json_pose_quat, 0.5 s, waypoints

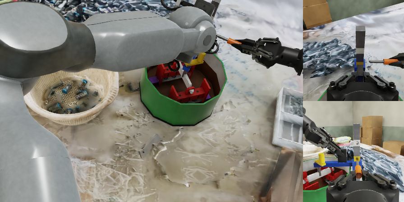R 679 -208 144, 50 84 -21, 86 -51 0, 16. L 682 -103 162, 65 -38 -66, -50 -87 0, 14. Camera 9 197 851, 55 -17 -82, -9 -99 14
{"right": {"position": [0.679, -0.208, 0.144], "rotation": [0.311, -0.676, -0.386, -0.546], "gripper": 0.016}, "left": {"position": [0.682, -0.103, 0.162], "rotation": [0.108, 0.881, -0.233, 0.398], "gripper": 0.014}}

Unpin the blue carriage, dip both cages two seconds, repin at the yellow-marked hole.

{"right": {"rotation": [0.311, -0.675, -0.387, -0.545], "gripper": 0.000}, "left": {"position": [0.681, -0.103, 0.190], "rotation": [0.107, 0.881, -0.233, 0.398], "gripper": 0.000}}
